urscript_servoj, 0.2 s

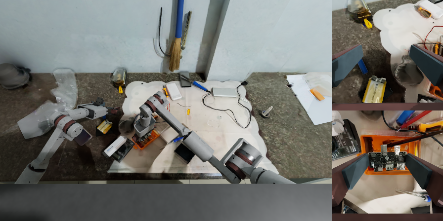R joints 133 -110 -132 -63 15 94 8, 461 112 53, 16 14 -98, 65 -76 0, 63. L joints -84 -76 119 -126 2 70 -14, 592 282 132, 66 -24 -71, -34 -94 0, 78. Torso joints 610. Base. Head 0 56. Camera 116 1 806, 55 0 -83, 0 -100 0
servoj([2.3186, -1.9221, -2.3112, -1.0978, 0.2584, 1.6490, 0.1374]) # right
rq_move(51) # right
servoj([-1.4577, -1.3300, 2.0797, -2.1922, 0.0284, 1.2138, -0.2518]) # left
rq_move(0) # left
set_torso([0.610])
set_base([0.000, 0.000, 0.0000])
set_head([-0.0003, 0.9789])

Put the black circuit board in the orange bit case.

servoj([2.3359, -1.9094, -2.3790, -1.0761, 0.3137, 1.6164, 0.1907]) # right
rq_move(186) # right
rq_move(2) # left
set_base([0.000, 0.000, 0.0001])
set_head([-0.0001, 0.9774])
